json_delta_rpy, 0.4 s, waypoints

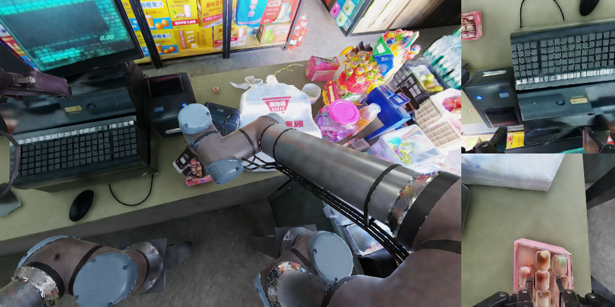R 324 42 88, -1 0 -100, -100 -8 1, 27. L 376 343 438, 51 0 -86, 0 100 1, 87. Camera 74 1 766, 39 -8 -92, -9 -99 5

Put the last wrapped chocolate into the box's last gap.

{"right": {"position": {"x": 40.0, "y": -5.1, "z": 96.3}, "rotation": {"roll": 0.1, "pitch": -0.3, "yaw": 0.0}, "grip": 0.30}}
